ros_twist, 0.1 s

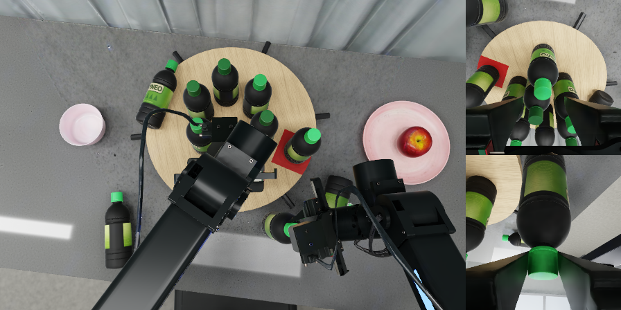R 279 -114 243, -13 65 -74, -97 -24 -4, 29. L 388 17 267, 23 0 -97, -1 100 0, 57. Camera 314 1 853, 18 1 -98, 0 -100 -1

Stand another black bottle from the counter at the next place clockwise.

right_twist: {linear: {x: 0.003, y: 0.000, z: 0.001}, angular: {x: 0.00, y: 0.00, z: 0.00}}
right_gripper: {position: 0.018}
left_twist: {linear: {x: 0.002, y: -0.001, z: 0.004}, angular: {x: 0.00, y: 0.00, z: 0.00}}
left_gripper: {position: 0.058}
